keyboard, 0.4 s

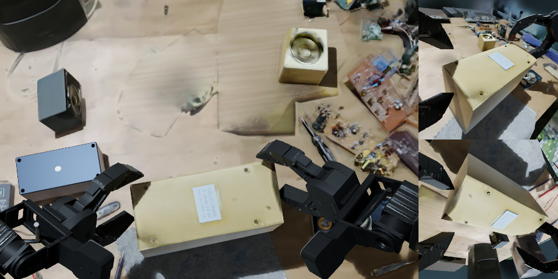R 106 856 195, -58 71 40, -44 -69 57, 88. L -128 857 156, 55 67 49, -23 69 -68, 88. Camera 1054, 0 96 28, 100 0 0

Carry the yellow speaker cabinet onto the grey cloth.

R> d3 f37 s8 e1 x3 L> d1 f36 s6 e1 x4
